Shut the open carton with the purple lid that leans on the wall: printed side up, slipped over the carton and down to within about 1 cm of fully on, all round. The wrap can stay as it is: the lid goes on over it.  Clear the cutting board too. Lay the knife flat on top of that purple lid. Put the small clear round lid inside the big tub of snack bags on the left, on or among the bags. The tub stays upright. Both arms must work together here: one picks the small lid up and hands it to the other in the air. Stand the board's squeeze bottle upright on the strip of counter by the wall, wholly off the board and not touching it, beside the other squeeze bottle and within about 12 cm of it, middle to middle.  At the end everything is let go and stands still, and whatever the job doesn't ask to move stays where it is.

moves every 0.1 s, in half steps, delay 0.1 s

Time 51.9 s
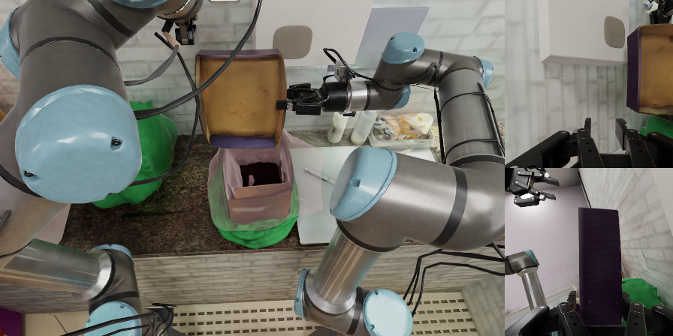C556 R514634394400500495496533594059 L472571388496556583501583444036

hold
hold
hold
R500500500502500501490
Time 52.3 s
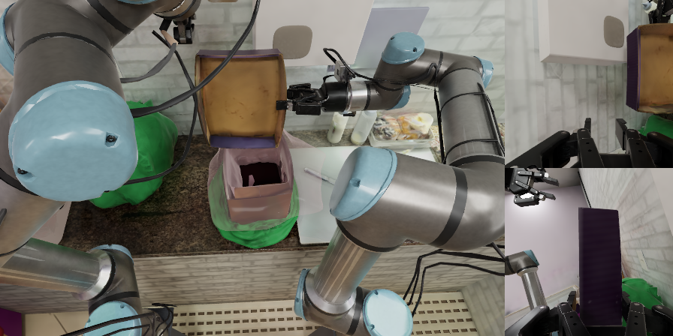C556 R514634394400500495496533594059 L472571388496557582501582443036

R503504500507500501490
R504510501514500501490
R509518502524500502490
R513528503534500502490
R516536503544498502490
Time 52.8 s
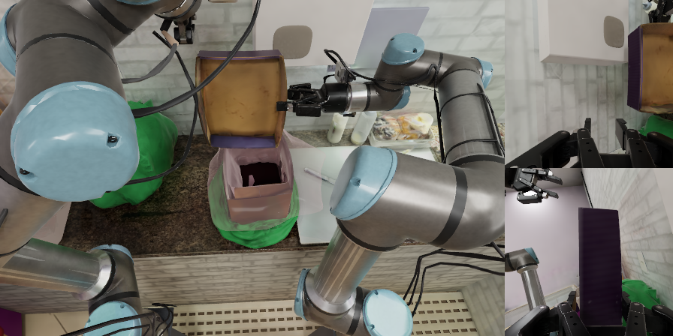C556 R514635394400500495495528596059 L472571388495557582501582443036

R519544502553498502490
R522550502562498503490
R523556503569498504490
R526562503576498505490
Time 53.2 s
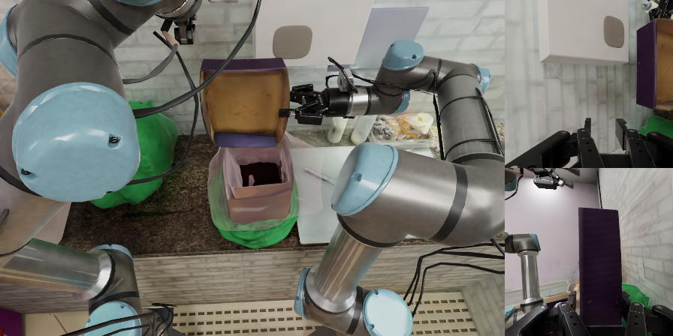C556 R516639394400500495495507600059 L472571388495556582501583444036

R529566503582498504490
R530570501586498505490
R531572500590498506490
R531574497593498506490
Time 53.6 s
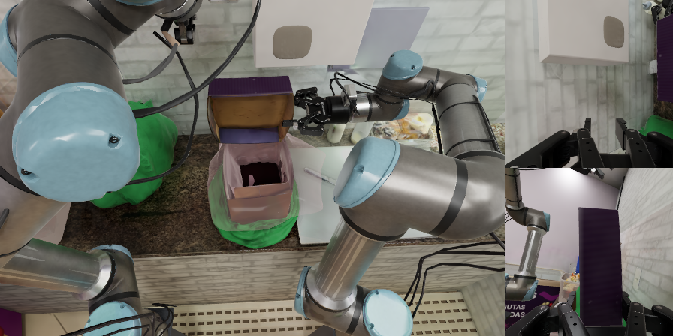C556 R520647395400500494494474596059 L472571388495556582501583444036

R531576494595498507490
R532576492595498507490
R530576491595498507490
R529576490595498507490
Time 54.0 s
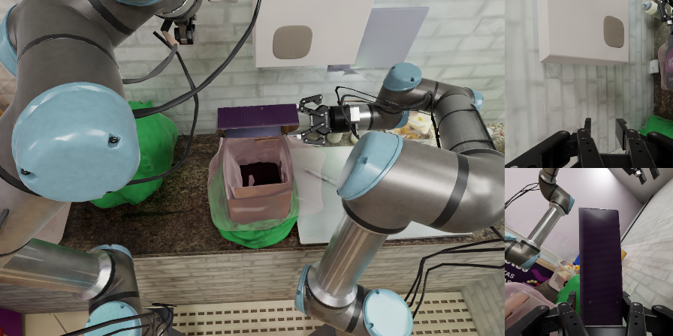C556 R523656394400500493494439579059 L472571388495556582501583444036

R527574489592498507490
R526570487589498508490
R526566487585498507490
R523562488580498506490
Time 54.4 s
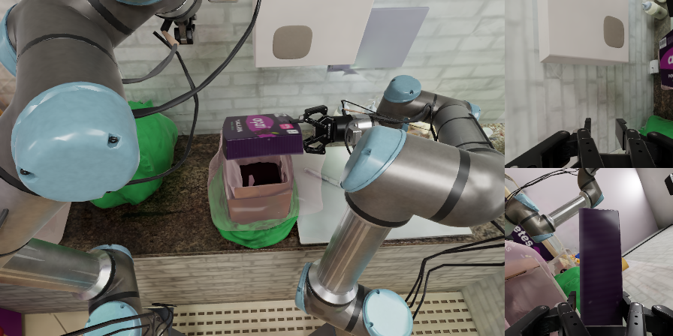C556 R527665393400500492496414551059 L472571388496556582501582443036

R520558488575498506490
R517552488567498506490
R516546490557498505490
R513538490550498505490
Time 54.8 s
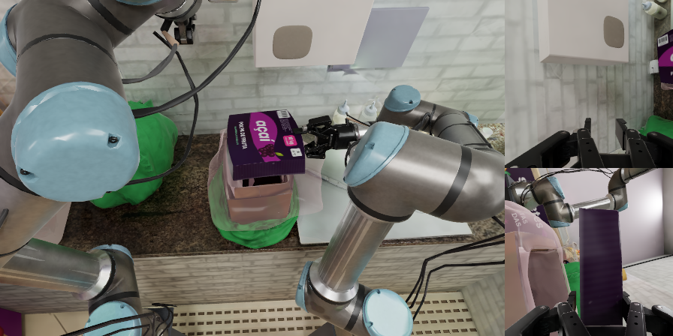C556 R529672391400500491498402521059 L472571388496556582501582443036

R512530492539498503490
R508522493529500503490
R505514497517500501490
R504508498510500500490
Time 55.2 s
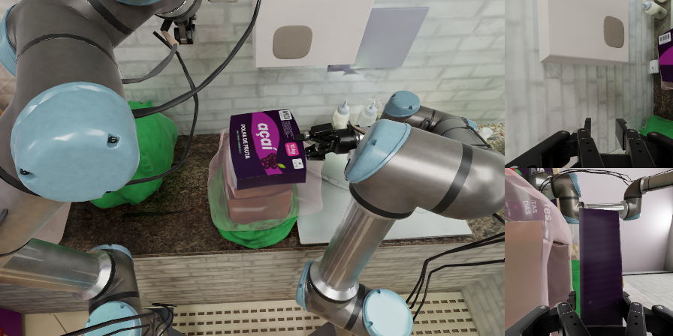C556 R530675390400500490500400504059 L472571388496556582501583443036

R503506500
hold
hold
L502516504497500500500
